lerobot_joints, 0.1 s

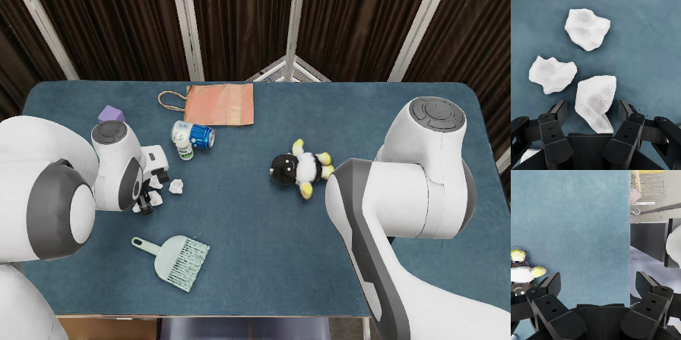R joints -1 -40 -1 -154 -1 111 45, 322 -261 304, -4 0 -100, -100 2 4, 85. L joints 3 20 -2 -143 3 162 19, 466 260 20, -1 0 -100, -90 -43 0, 62. Camera 12 -42 1079, 46 1 -89, 4 -100 1
{"right_j1.pos": -0.9, "right_j2.pos": -40.0, "right_j3.pos": -1.1, "right_j4.pos": -153.8, "right_j5.pos": -0.9, "right_j6.pos": 111.5, "right_j7.pos": 44.8, "right_grip.pos": 100, "left_j1.pos": 3.4, "left_j2.pos": 19.9, "left_j3.pos": -2.2, "left_j4.pos": -142.5, "left_j5.pos": 2.7, "left_j6.pos": 162.1, "left_j7.pos": 18.6, "left_grip.pos": 73}

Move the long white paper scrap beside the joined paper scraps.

{"right_j1.pos": -0.9, "right_j2.pos": -40.0, "right_j3.pos": -1.1, "right_j4.pos": -153.8, "right_j5.pos": -0.9, "right_j6.pos": 111.5, "right_j7.pos": 44.8, "right_grip.pos": 100, "left_j1.pos": 4.0, "left_j2.pos": 20.4, "left_j3.pos": -2.4, "left_j4.pos": -141.9, "left_j5.pos": 3.0, "left_j6.pos": 162.0, "left_j7.pos": 20.0, "left_grip.pos": 25}
